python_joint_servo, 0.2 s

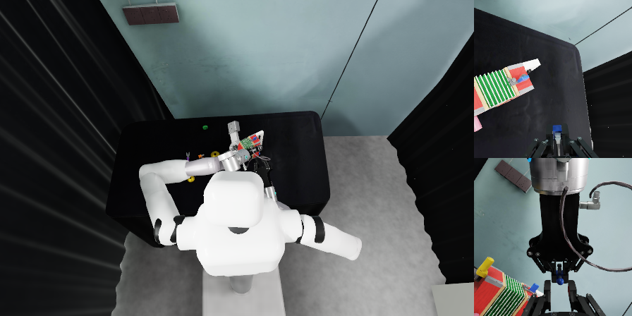R joints -5 45 -53 -117 -20 5 -56, 378 -102 236, 92 23 31, -3 -77 64, 22. L joints -71 25 80 -118 -127 -13 63, 431 -99 246, 61 -52 -60, -4 -77 63, 12. Camera -193 4 1278, 48 0 -88, 0 -100 0
right.servo_j([-0.084, 0.791, -0.923, -2.040, -0.353, 0.095, -0.976])
right.gripper.move(0.022)
left.servo_j([-1.246, 0.432, 1.400, -2.056, -2.212, -0.227, 1.091])
left.gripper.move(0.012)

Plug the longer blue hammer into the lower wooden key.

right.servo_j([-0.064, 0.779, -0.915, -2.039, -0.342, 0.105, -0.958])
left.gripper.move(0.000)
